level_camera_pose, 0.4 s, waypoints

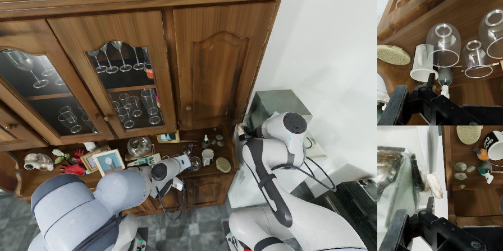R 289 667 489, -3 88 48, -100 1 -7, 88. L -51 893 491, 26 79 56, -90 -2 44, 88. Camera 1069, -2 75 66, 100 3 0
R572667372497588548400501493088 L487723373526579556410498544088

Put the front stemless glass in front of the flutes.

L495732375530577556412499548088
